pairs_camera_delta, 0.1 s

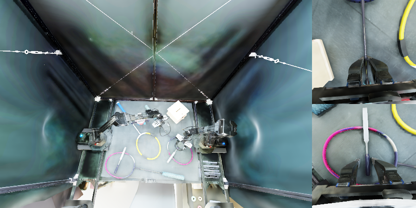R 210 390 1183, -34 75 56, -76 -57 31, 37. L 51 214 1269, 19 63 76, -81 54 -25, 6. Camera 1242, 2 -45 -89

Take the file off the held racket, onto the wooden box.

R: position x=-4 y=-2 z=-2 rotation rx=+6.7 ry=+2.8 rz=-2.2 grip=-4 | L: position x=+0 y=+0 z=+0 rotation rx=+0.0 ry=+0.0 rz=-0.1 grip=-6
